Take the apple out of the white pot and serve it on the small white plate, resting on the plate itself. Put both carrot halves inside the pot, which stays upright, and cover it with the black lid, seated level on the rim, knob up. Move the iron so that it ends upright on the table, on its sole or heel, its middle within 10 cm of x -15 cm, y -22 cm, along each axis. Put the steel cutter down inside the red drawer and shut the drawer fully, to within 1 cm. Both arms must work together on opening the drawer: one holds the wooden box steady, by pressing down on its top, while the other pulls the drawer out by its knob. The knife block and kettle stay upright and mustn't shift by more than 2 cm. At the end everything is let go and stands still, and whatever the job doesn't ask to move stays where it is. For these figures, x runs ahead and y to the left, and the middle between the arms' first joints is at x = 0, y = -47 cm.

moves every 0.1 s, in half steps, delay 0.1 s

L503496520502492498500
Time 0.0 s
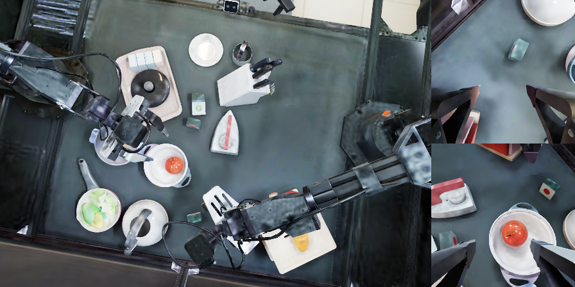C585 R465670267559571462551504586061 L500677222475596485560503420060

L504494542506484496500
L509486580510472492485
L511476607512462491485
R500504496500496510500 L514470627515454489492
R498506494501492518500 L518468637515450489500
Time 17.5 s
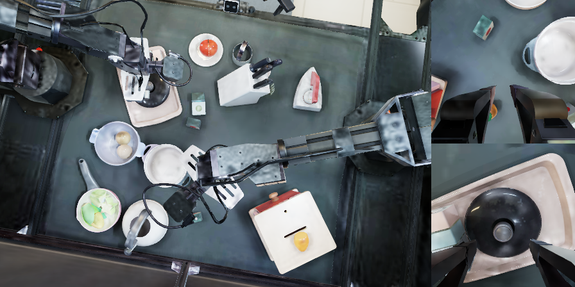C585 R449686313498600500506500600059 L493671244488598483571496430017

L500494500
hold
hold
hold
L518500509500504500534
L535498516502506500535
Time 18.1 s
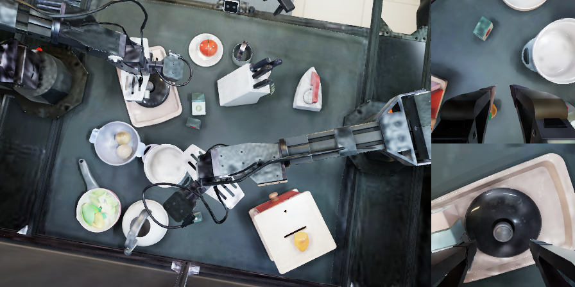C585 R449686313498600500506500600059 L493670244487598483571497430030

L567520531502512500521
L590542540504518500500
L594562542504520498500
L592574538504518498500
L567572527504514496500
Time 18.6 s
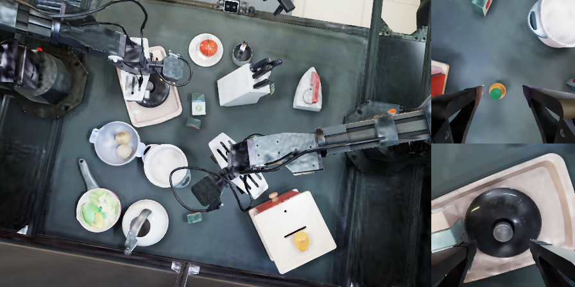C585 R449686313498600500506500600059 L510676252483598487562500421051

L543564516504510496500
L524546507504506496500
L514528503
L512520501
L512516499
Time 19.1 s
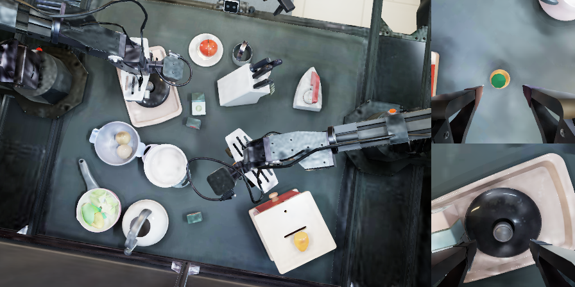C585 R449686313498600500506500600059 L514682254482598489557501418051

L512518499
L512516499
L508514498
L506512498
L504508498
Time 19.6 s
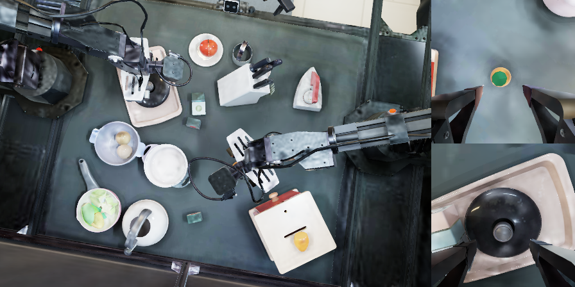C585 R449686313498600500506500600059 L515683254483598489557501418051

L502506498
L502506498
L502504500
hold
hold
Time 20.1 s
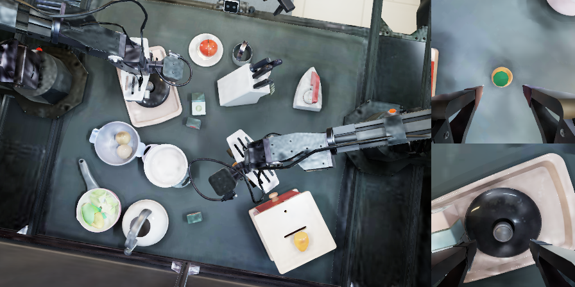C585 R449686313498600500506500600059 L515684254484598490558501418051

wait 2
L500516498498500498500
L500530494498498496500
L496544492
L492550492
L492544492
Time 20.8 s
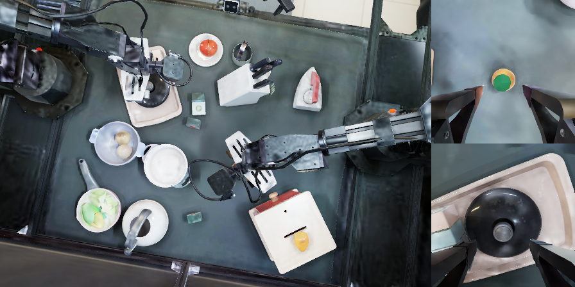C585 R449686313498600500506500600059 L515691253486598489557499418051

L492534492
L496518496
L498506498
hold
hold
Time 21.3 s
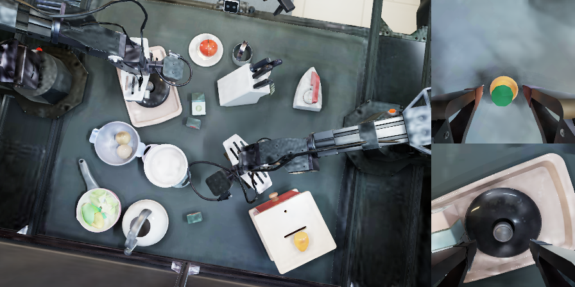C585 R449686313498600500506500600059 L514695252486598489558499418051

L500500498500498500466
L500500498500500500466
L500500498500500500479
L500500498500500502488
L500500498500500502489
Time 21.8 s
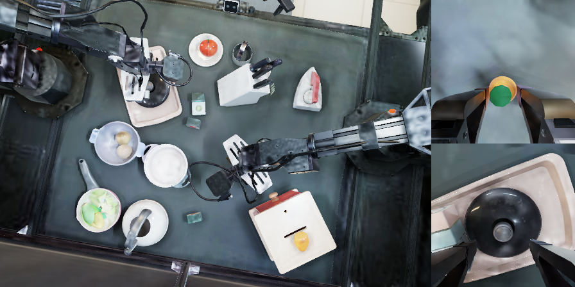C585 R449686313498600500506500600059 L514695252486598489558499419028

L500500500500500500489
hold
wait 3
L498476500500502500490
L496456500
L480414501500512502490
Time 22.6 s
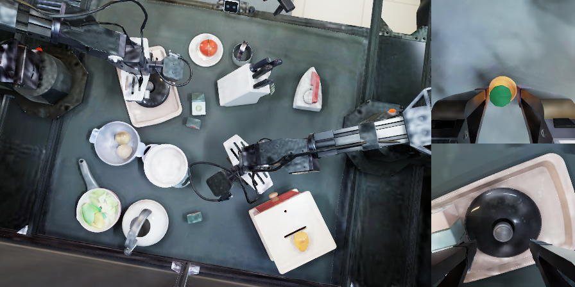C585 R449686313498600500506500600059 L515694252488599489558498418028

L460378502500522506490
L426372503500528506490
L398382504500528506490
L372418506498530504490
L355450512500530502490
